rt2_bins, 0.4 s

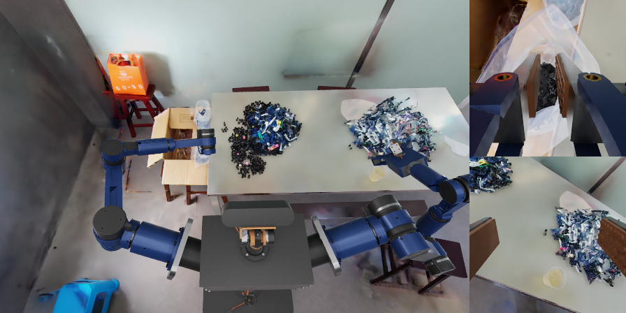R 321 -505 383, 80 -1 -60, 29 -87 40, 75. L 572 216 47, 62 17 -77, 26 -97 -1, 12. Camera -177 42 1191, 50 1 -86, -1 -100 -2

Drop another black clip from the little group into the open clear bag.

0 128 128 128 128 128 128 0 128 128 127 128 129 129 172
